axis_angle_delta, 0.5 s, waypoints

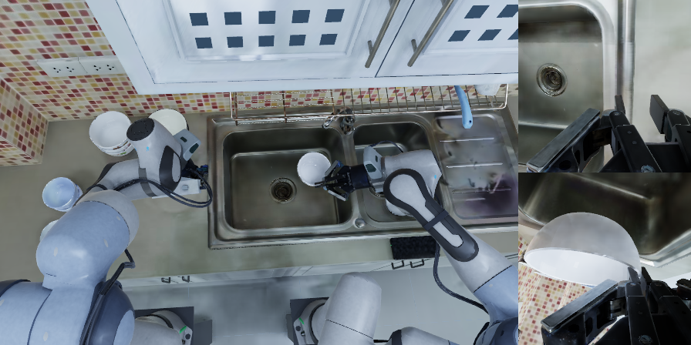R 411 -268 137, 6 83 -55, -95 -13 -29, 7. L 435 118 157, -6 -21 -98, 0 98 -21, 32. Camera 58 -53 1210, 35 -2 -93, -6 -100 0

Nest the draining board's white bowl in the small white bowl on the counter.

right position: -2.4 8.1 -0.6; rotation: -0.28 0.25 0.93 13.6; gripper: 0.0
left position: -1.3 -9.2 0.4; rotation: 0.23 -0.92 0.31 1.0; gripper: 3.2
